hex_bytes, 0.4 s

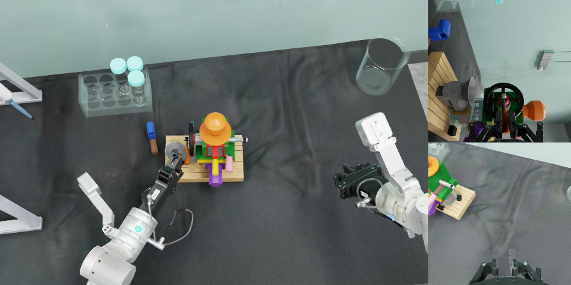R 240 909 385, -33 70 63, 88 0 47, 16. L -65 959 436, 48 2 88, 2 -100 1, 10. Camera 1083, 0 90 44, 100 0 0

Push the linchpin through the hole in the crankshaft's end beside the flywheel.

84A7C28578577C279AC7D7FD80680C800800800FFF
